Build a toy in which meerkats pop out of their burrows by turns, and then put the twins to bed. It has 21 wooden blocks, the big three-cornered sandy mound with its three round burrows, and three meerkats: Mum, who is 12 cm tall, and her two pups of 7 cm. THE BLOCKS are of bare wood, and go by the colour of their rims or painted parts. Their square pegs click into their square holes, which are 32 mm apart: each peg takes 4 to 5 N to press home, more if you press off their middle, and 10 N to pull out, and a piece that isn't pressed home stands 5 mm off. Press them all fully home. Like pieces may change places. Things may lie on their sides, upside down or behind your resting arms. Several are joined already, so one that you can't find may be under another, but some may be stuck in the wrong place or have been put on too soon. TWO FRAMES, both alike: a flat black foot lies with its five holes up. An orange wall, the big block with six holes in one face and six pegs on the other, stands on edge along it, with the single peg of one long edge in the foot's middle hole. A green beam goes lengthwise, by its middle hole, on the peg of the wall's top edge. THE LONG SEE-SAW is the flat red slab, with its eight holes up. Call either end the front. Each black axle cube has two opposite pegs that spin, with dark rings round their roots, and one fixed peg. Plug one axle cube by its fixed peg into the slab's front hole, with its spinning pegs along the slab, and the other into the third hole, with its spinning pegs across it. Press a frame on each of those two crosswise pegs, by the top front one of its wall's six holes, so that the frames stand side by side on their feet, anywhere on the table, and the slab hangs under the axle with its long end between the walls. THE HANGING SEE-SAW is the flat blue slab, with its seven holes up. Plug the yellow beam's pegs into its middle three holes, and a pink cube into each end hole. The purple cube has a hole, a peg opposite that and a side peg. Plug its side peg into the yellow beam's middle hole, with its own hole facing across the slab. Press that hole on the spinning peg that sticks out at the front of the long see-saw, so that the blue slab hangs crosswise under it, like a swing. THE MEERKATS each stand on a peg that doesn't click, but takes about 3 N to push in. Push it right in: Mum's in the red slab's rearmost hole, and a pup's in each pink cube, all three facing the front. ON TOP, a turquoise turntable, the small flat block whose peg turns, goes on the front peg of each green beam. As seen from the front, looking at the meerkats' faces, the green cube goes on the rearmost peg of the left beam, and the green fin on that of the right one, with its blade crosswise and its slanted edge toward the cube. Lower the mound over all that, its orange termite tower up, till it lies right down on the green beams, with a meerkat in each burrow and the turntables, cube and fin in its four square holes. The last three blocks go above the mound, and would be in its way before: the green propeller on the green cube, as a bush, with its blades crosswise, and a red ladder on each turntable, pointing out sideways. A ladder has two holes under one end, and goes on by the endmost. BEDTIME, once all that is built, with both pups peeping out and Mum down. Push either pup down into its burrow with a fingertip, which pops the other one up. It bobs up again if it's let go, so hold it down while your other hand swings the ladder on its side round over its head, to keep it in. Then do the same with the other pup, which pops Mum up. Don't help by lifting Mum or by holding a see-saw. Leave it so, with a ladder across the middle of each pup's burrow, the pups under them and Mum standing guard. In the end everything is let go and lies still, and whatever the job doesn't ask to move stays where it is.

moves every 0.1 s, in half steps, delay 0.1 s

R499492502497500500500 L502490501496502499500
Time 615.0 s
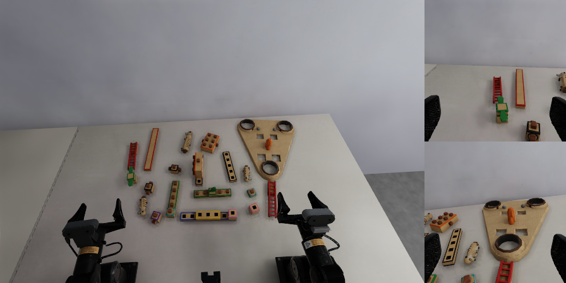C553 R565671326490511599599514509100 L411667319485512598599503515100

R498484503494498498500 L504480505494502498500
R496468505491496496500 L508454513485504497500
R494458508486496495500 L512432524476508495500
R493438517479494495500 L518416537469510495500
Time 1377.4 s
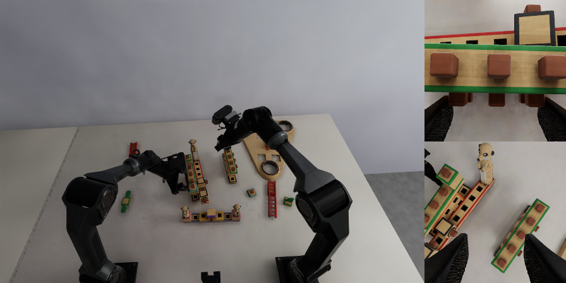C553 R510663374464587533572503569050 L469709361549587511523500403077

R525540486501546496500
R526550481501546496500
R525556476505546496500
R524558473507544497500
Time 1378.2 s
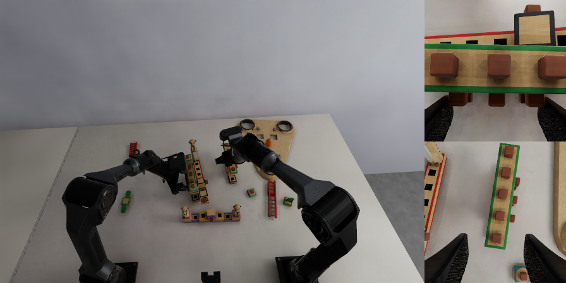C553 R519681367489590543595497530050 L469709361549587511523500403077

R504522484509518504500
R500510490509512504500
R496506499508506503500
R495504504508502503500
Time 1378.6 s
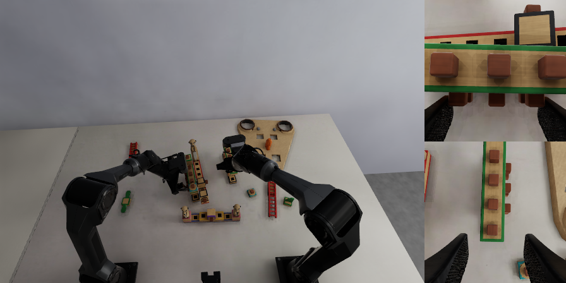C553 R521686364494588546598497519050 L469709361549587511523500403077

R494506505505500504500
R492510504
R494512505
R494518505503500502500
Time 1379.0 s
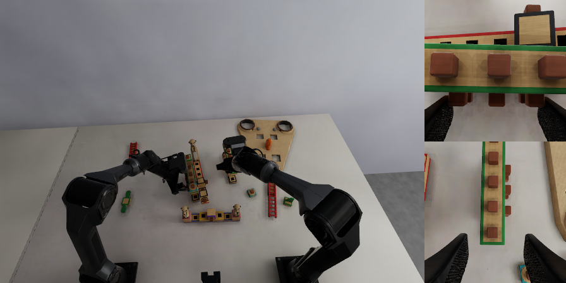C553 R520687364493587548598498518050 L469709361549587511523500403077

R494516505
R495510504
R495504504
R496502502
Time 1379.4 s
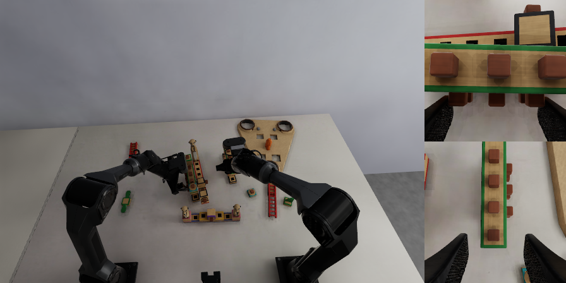C553 R520689365493587548598498517050 L469709361549587511523500403077

R496500502
hold
hold
hold
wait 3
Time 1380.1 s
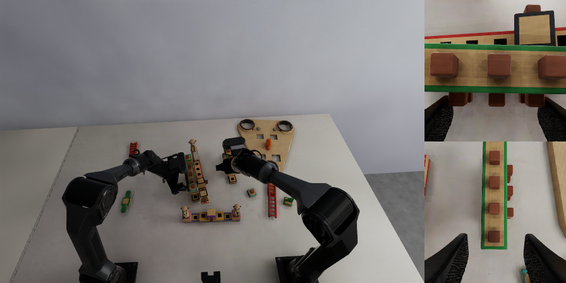C553 R520689365492587549598499518050 L469709361549587511523500403077

hold
hold
R498510503
R497518508
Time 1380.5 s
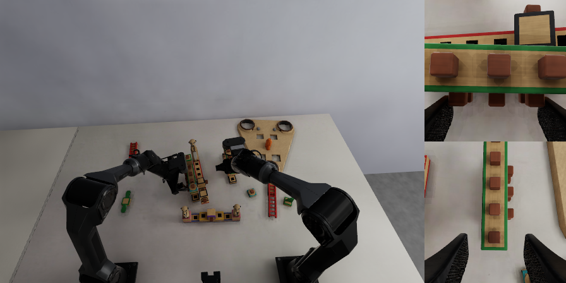C553 R520689365492587549598498518050 L469709361549587511523500403077

R495528514
R494532518
R498522513
R499522514
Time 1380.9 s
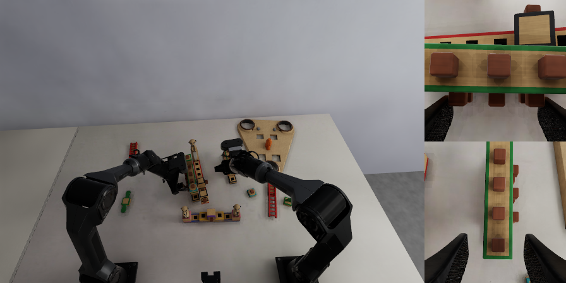C553 R518694367492587549598498519050 L469709361549587511523500403077

R499520514
R501522516
R502514511
R502512511
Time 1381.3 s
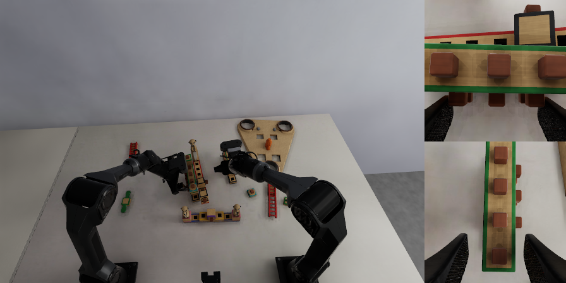C553 R518697369492587549598498519050 L469709361549587511523500403077

R502512511
R502512511
R502512511
R502510511
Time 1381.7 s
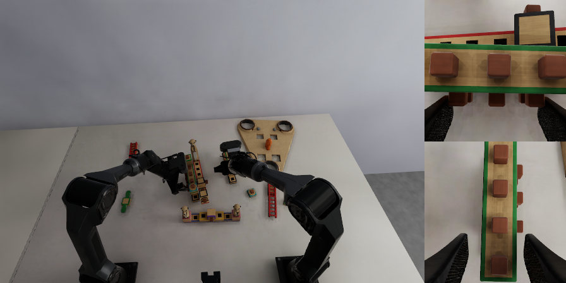C553 R518700370492587549598498519050 L469709361549587511523500403077

R501506508
R503500507
R501498506
R501496506
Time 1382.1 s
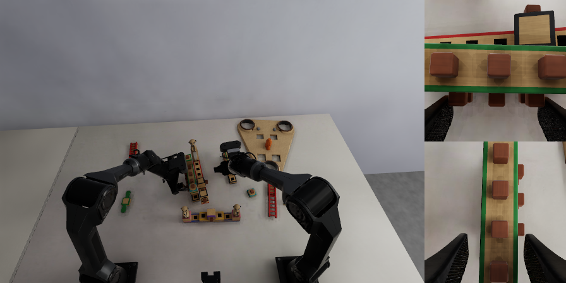C553 R518702371492587549598498519050 L469709361549587511523500403077

R502496504
R501496506
R501494506
R501494506
R502494504
R501494506
R501494506
R501494506
R501494506
R501494506503502502460
R502496504502502501460
R500496503502500501465
R500496503502500501470
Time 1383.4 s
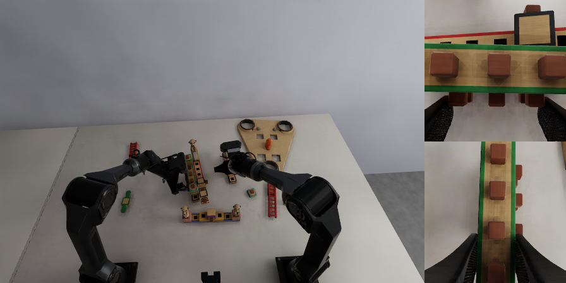C553 R518702371492587549598498518031 L469709361549587511522500403077

R500496503502500501470
R500496503502500501470
R500496503
R500496503
R500496503
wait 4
R500486500
R500476500
R488454489
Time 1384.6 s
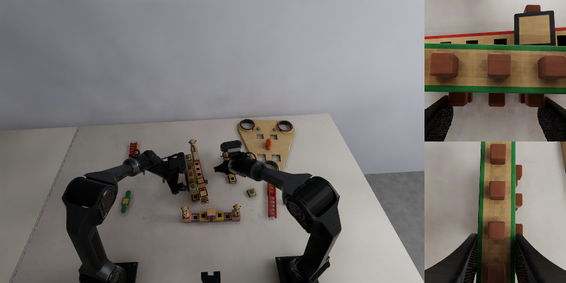C553 R518702371492587549598499518031 L469709361549587511523500403077

R476434478
R458448460500498500490
R439472444502494501490
R437492437
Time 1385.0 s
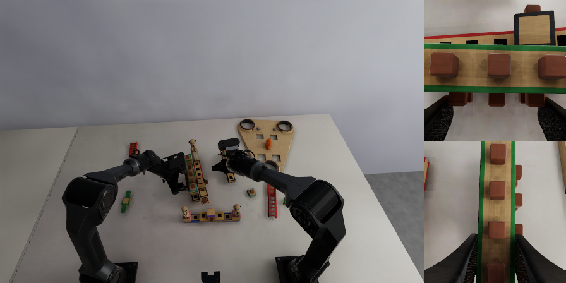C553 R516696369493586550598497519031 L469709361549587511523500403077

R458498452500496500490
R468504462
R472508470
R473510473
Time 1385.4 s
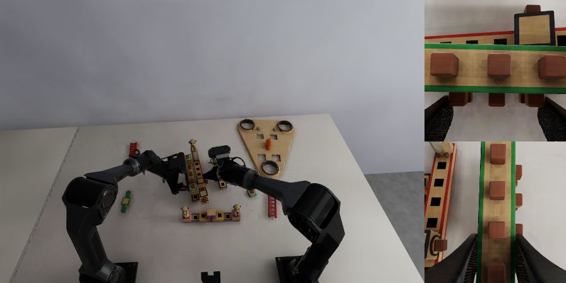C553 R506696361490586550598499522031 L469709361549587511522500403077

R474514474500498497490
R479516478
R486512482
R488512486
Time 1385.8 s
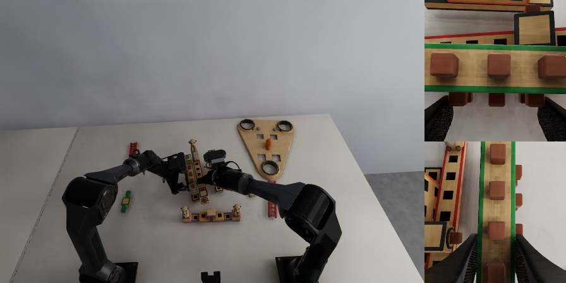C553 R503698358490586550597499522031 L469709361549587511522500403077

R488512489
R487514491
R484514491
R486510492
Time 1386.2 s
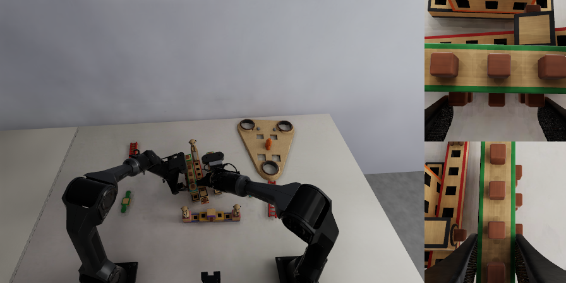C553 R501700357491586550597498522031 L469709361549587511522500403077

R489504495
R490498497 L500500500499500502490
R491498499
R492498497 L502500501
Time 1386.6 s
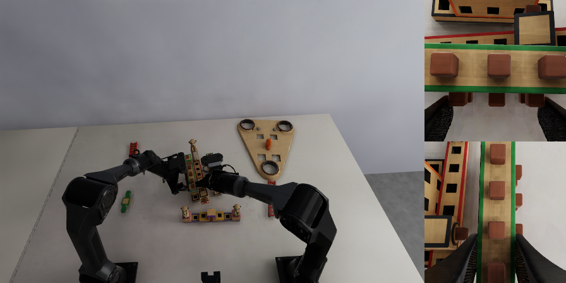C553 R501701356491586550598497522031 L469709361549587511523500403077

R492496497
R492496497
R492496497
R491496499
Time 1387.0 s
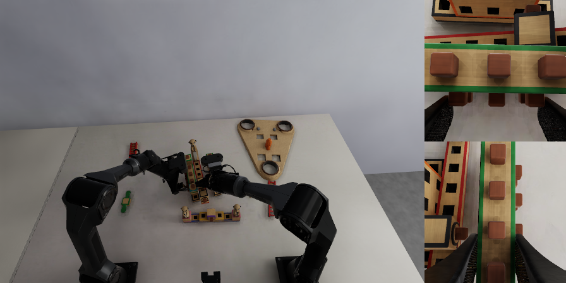C553 R501701356491586550598497522031 L469709361549587511523500403077

R492496497
R494498498
R494498498
R494498498
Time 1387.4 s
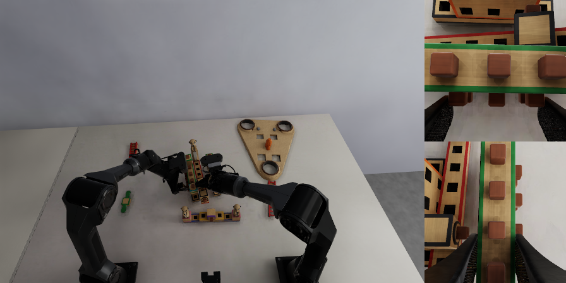C553 R500701356491586550597497522031 L469708361548587511523500403077

R494498498
R494498498
R496498499
R496498499
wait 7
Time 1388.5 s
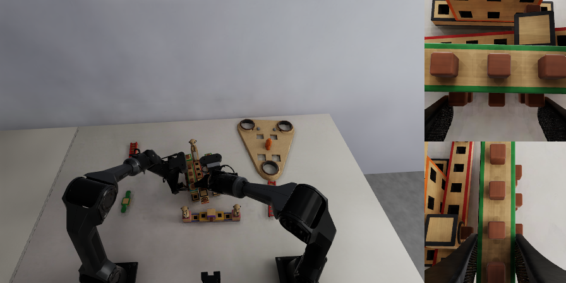C553 R499701356490586550597498523031 L469708361548587511522500403077

hold
R497500498499500502490
R494500495498498503490
R494498495
R495498496
R494498498
R496498499
R496498499
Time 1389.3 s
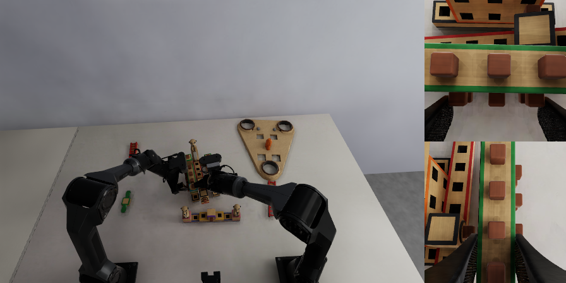C553 R499701355490586549597498523031 L469708361548587511522500403077

R497498498
R497498498
R497500498
R497500498
R497498498
R497498498
R497500498
R497500498
R496500495502500501490
R497502493
R497502493
R501502496
R502502497
R502502497
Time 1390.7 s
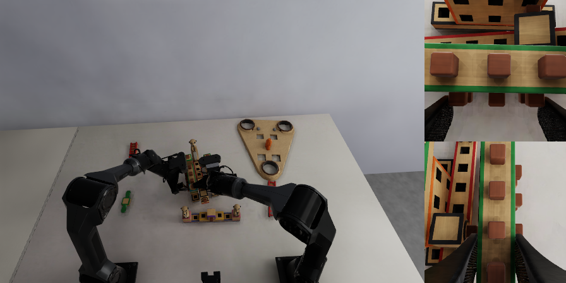C553 R498700355490586550597498523031 L469708361548587511522500403077

R502504497
R502502497
R502502497
R502504497
R502504497
R502502497
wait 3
R498504496 L502498501
R496506495502500501490
R492506494
R490506493
R489504495
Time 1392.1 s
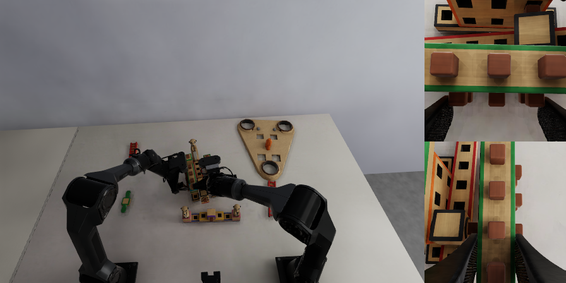C553 R498701354490586551597498523031 L469708361548587511522500403077

R489504495
R484502496500498503490
R480498498501496506490
R480496498501496506490
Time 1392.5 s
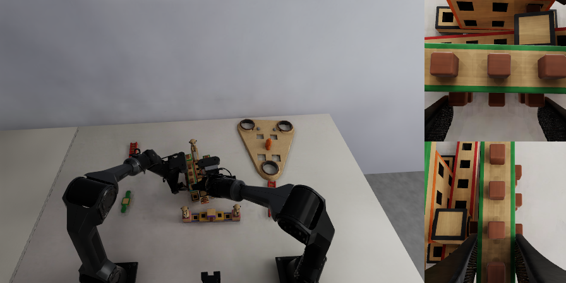C553 R497702354490585551598498522031 L469709361548587511522500402077

R482498497
R484498498500496503490
R484498498
R484498498
R484496498
R484496498
R486496499
R484496498
R486496499
R487496498
R484496498
R484496498
R484496498
R485496497
R485496497
R482494502501496506490 L503498500
R477490505500494507490 L504498501498498499490
R477490505500494507490
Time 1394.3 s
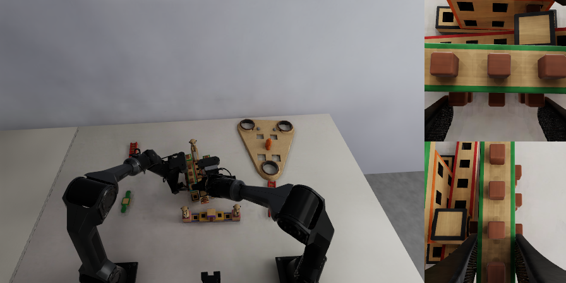C553 R497702354490586551598498522031 L469709361548587511522500403077

R477490505501494508490
R475490504503496510490
R475490504503496510490
R473490503503496510490
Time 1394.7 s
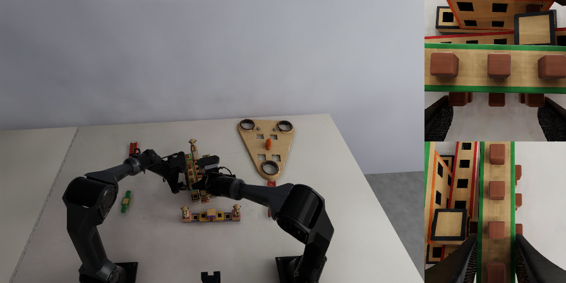C553 R497701355490586550597498523031 L469708361548587511523499403077

R472490505503496510490
R472490505503496510490
R471494499500496510490
R471496492499498509490
R481500492
R483500493 L498502496
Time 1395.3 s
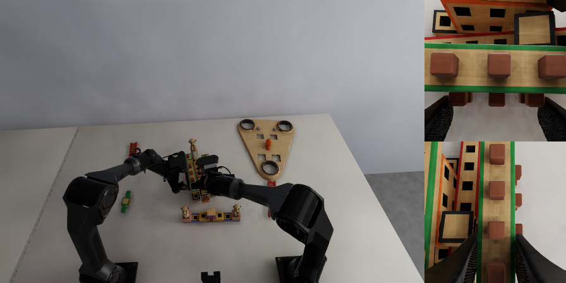C553 R496701355489586551597499523031 L469708362548587511524499403077

R483500493 L500502497
R483500493 L500500497
R483500493 L498502496
R483500493 L498502499
R485500494 L498500499
R485500494 L500500497
R485498497
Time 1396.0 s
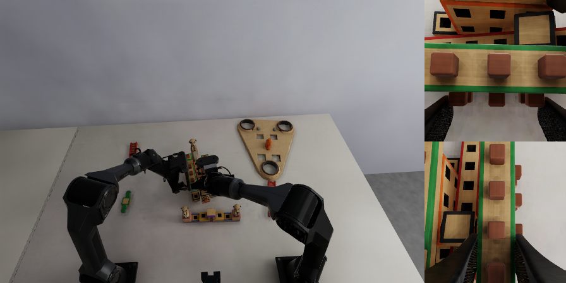C553 R496701355489586550597499523031 L469708361548587511523499403077

R487498498
R487498498
R488498496
R488498496
R488498496
R488498496
R488498499
R490498497
R491498499
R490498500
R490496500
R490496500
R490496500
R490496500
R490496500
R492496501
R492496501
R493496500
R480492500501496506490 L503498502
R467488498500492510490 L505496504501498498490
R442482495502488518490 L512492504501496496490
R421474493503484527490 L520488507500492493490
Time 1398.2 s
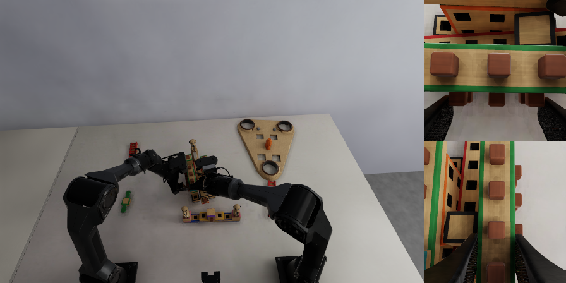C553 R495702354488586549597501523031 L469709361548587510523499403077

R414468493506484529490 L524484508500492490490
R407464490507482532490 L527484507500492490490
R409466489508482530490 L528484505500492490490
R411466490508482530490 L530484507500492490490
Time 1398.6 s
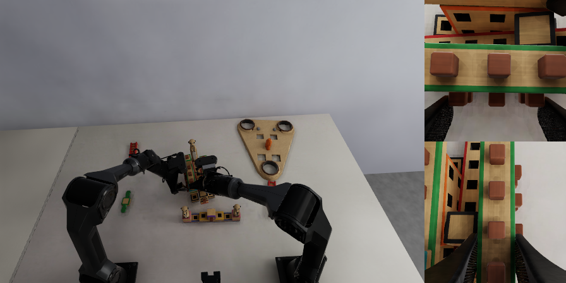C553 R494702354487587548597502523031 L468709361548587510523499403077

R431472493507486525490 L524488505500496493490
R447478494506488519490 L518490503499498494490
R457482494506490516490 L516492502500498497490
R466484495505490513490 L513494502
R472486497505492511490 L512494504501498498490
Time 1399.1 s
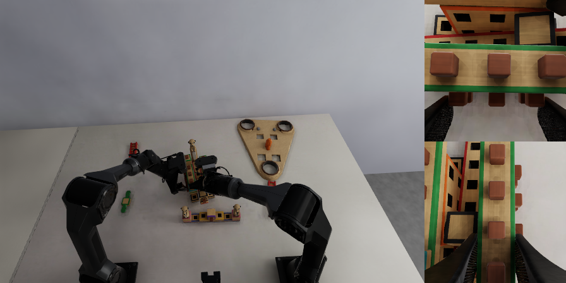C553 R494702354487587548597502523031 L468709361548587510523499403077

R480488498504492508490 L510496503
R484490498503494507490 L509496501500500500490
R488492499504494505490 L507498500
R494492498503496502490 L506498502500500500490
R500494500 L504500501502502501490
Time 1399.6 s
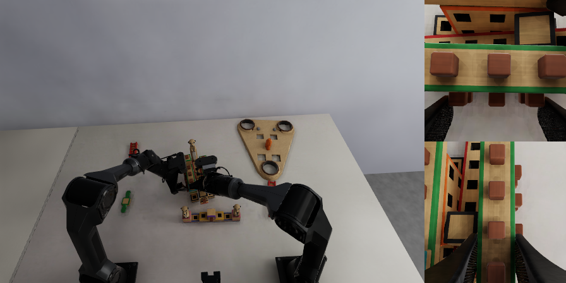C553 R494702354486586548597502523031 L468709361548587510523499403077

R500496500
R500494500
R500494500
R500494500
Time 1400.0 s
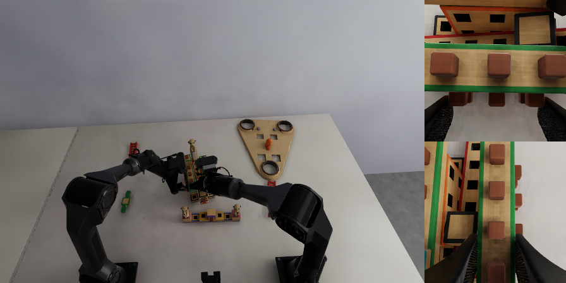C553 R494702354486586549597503524031 L468709361548587510523499403077

R500494500
R500494500
R500494500
R499494502
R497496500
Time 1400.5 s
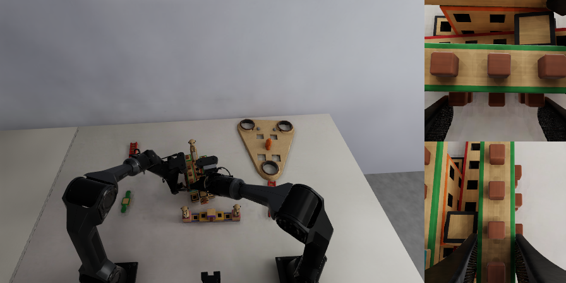C553 R494702354485586549597503524031 L469709361548587511523499403077

R497496500
R497496500
R496496502
R496496502
R497496500
R496496502501498498520
R496496502501498498520
R497496500501500498516
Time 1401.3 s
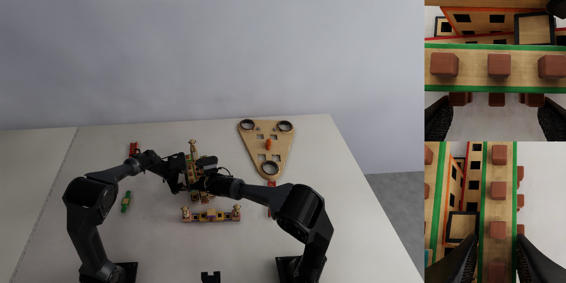C553 R494702354484586549597504525041 L469709361548587511522500403077

R508498503 L496502499
R511500505 L496502499
R511500505 L496502499
R511498505 L496502499
R511498505 L496502499
R511500505 L496502499
R511500505
R511498505
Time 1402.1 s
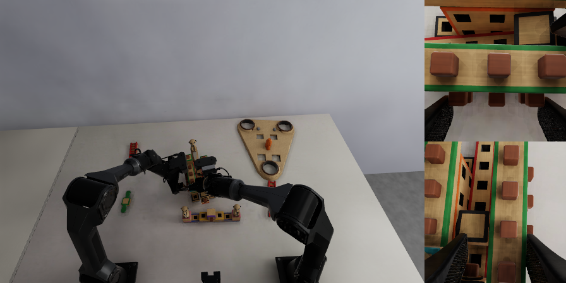C553 R493701353483585549596504526051 L469709361548587511522500402077

R511500505
R513500507
R513500507
R513500507
R513500507
R513500507
R513500507
R513500507
